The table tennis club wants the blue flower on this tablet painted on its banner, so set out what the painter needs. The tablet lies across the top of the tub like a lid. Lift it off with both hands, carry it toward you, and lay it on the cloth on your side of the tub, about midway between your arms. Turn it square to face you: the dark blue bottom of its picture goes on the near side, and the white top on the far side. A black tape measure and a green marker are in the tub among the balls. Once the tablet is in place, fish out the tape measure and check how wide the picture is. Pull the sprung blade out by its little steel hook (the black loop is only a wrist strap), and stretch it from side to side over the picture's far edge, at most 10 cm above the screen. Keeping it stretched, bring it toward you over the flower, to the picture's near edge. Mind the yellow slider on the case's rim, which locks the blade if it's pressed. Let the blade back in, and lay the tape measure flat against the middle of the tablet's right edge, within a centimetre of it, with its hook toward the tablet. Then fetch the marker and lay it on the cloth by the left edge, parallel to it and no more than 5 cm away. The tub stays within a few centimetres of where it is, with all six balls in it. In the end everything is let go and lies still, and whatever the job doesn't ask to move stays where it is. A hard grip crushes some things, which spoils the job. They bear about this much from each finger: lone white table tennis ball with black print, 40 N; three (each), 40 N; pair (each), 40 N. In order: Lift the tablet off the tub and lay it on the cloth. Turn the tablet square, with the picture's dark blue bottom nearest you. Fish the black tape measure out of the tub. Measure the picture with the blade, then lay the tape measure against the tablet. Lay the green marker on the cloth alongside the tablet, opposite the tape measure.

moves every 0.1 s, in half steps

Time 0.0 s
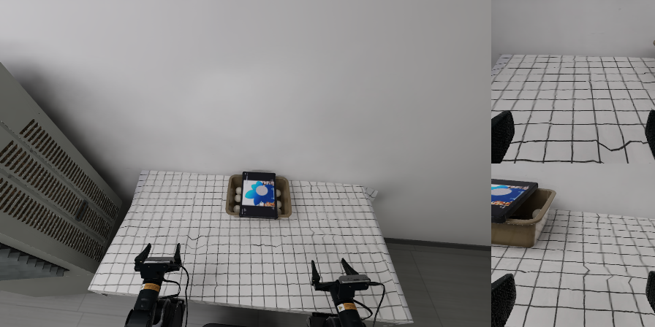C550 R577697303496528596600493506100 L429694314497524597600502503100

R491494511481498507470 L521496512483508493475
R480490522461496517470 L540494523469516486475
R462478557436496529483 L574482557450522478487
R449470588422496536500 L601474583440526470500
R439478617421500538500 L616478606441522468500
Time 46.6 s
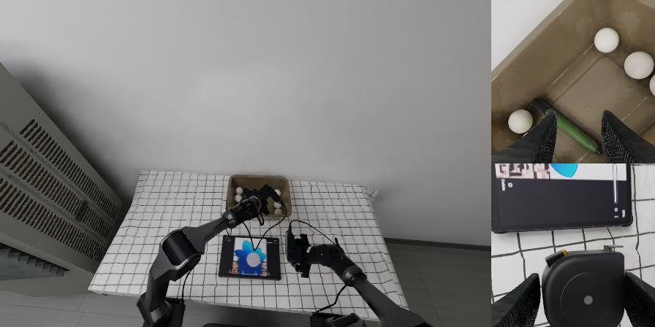C550 R551716313474593526507475597061 L519703372521574564574530440033

R493488511502492502490 L466542527451406464500
R495488508502494502490 L461546521449408466500
R495490508502494502490 L459548517449408466500
R498492506 L455550513449406468500
R500492506 L451550514450406470500
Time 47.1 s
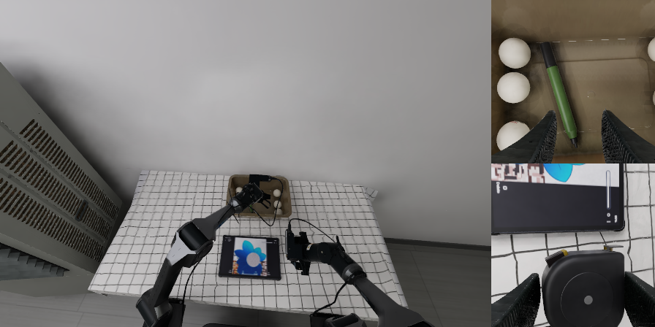C550 R551715315472592527505474596061 L512711376505590544600495497033

R500494504 L462536507467436482500
R498494502 L476522502481468493500
R496494500 L488510499494490500500
R496494500 L498506500
R496494500 L498504500
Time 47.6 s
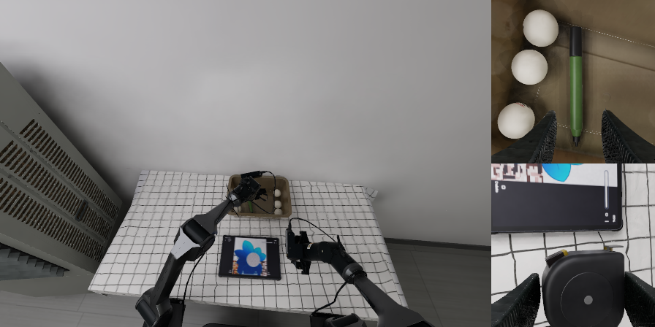C550 R551714315472592527505474596061 L508714377502594534598490520033

R498496500 L498504500
L498504500
L498504500
hold
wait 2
R498518500
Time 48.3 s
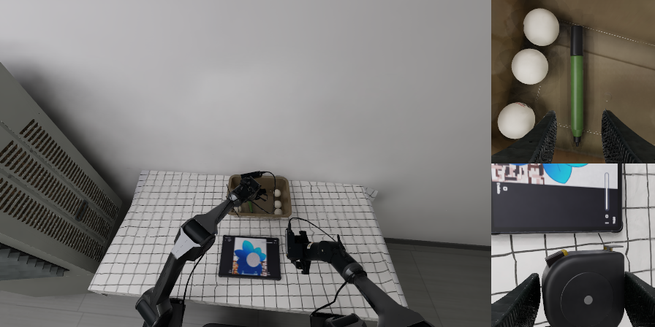C550 R550714315471592526504474596061 L508715377502594534598491520033

R496536498
R492560497
R491578493
R492574495
R494564496
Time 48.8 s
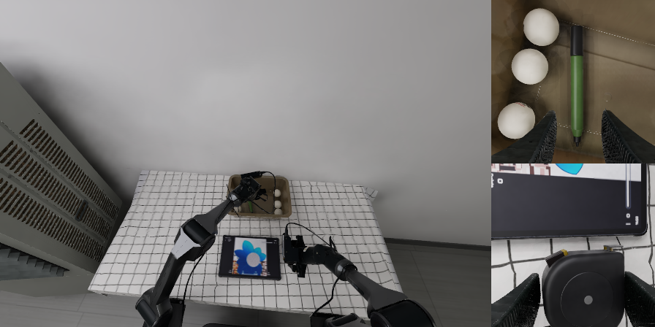C550 R549726315471592525505475597061 L508715377502594534598491520033

R496544498
R500532498
R502526496
R502526494
R503520492
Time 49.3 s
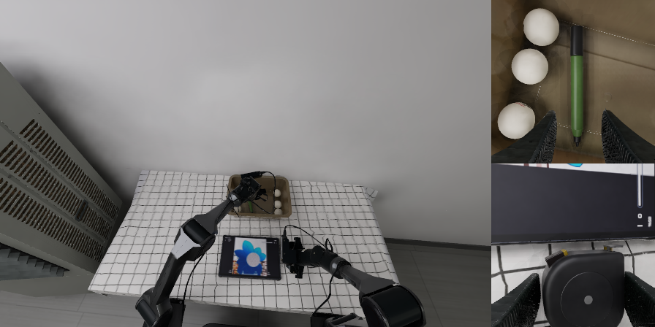C550 R548731316471592527505474596061 L508715377502594534598491520033

R503514492
R503508492
R503508490
R503508490
R503508490
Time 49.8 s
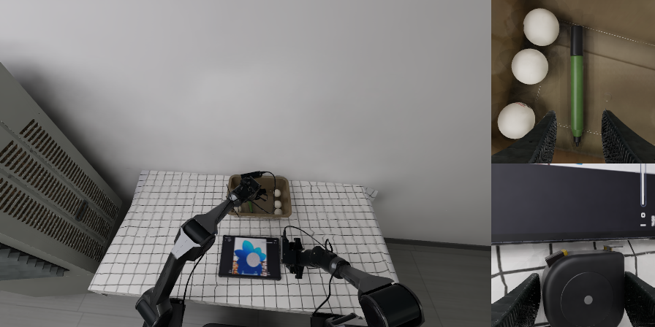C550 R548732315471592527505474596061 L508715377502594534598491520033

R503506492
R502504496
hold
hold
hold
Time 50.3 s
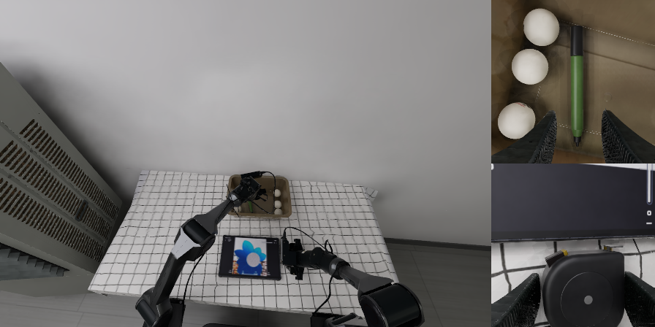C550 R549732315471592527505474596061 L508715377502594534598491520033

R500502500500498500521 L502516500500500502506
R500502500500498500521 L506530498498500506506
R502498498500500500514 L510550499499500508500
R504496496 L514562501499502508500
R507472491 L513558511
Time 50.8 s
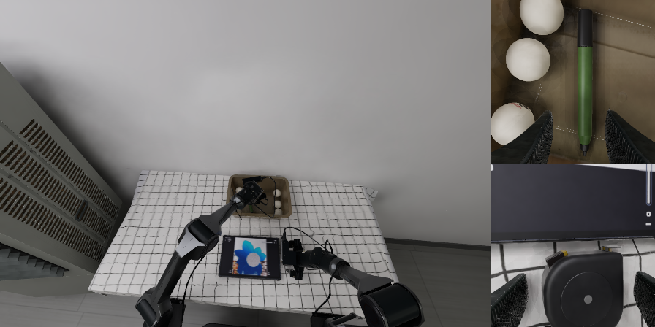C550 R549732315471592527505473596081 L508724376496595531598498520039

R513450487 L512550521
R517434481 L510536523
R519428483 L508524523
R535434485492532505500 L506518522
R551442488489564513500 L506516522
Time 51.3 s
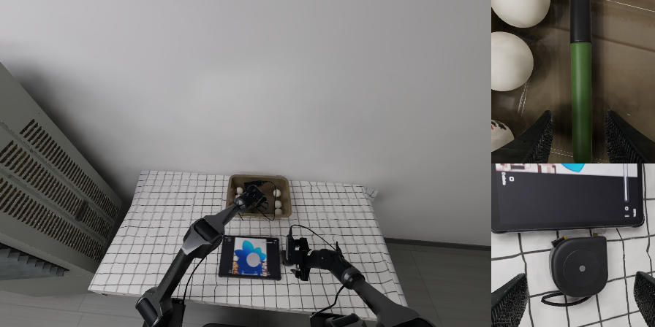C550 R552720312472592528513475596081 L509733377496595531598498519039

R561450489487588519500 L504508520
R563452489490596521500 L501498516
R565456485492598523500 L501494514
R567460481494598523500 L501494512
R569462481496598524500 L501494512
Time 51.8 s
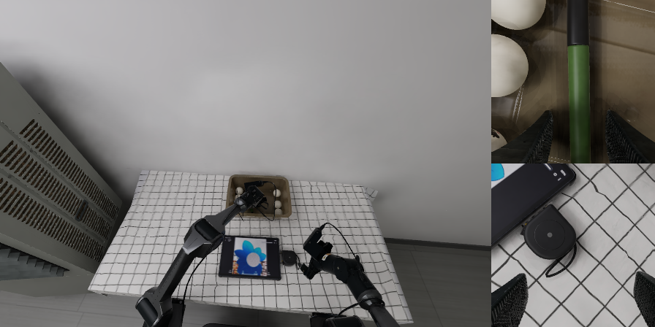C550 R564710310480589541573486567081 L510734378496595531598498519039

R567462481498598526500 L501494512
R567460481502596528500 L501494510
R567460481506596528500 L500496506
R547474484503566518500 L500496504
R527490488501536508500
